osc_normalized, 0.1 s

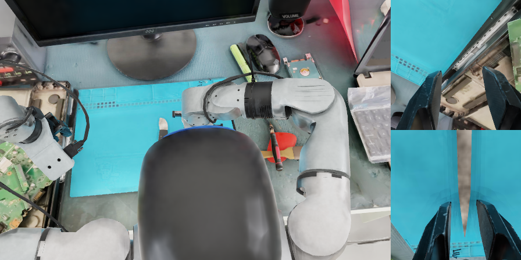R 277 -8 17, 17 0 -99, 8 100 1, 22. L 245 268 88, 21 -9 -97, -51 84 -19, 36. Camera -27 22 682, 42 -4 -91, -8 -100 0

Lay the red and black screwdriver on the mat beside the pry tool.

[0.000, 0.000, 0.000, 0.000, 0.000, 0.000, 0.45, 0.000, 0.000, 0.000, 0.000, 0.000, 0.000, 0.09]
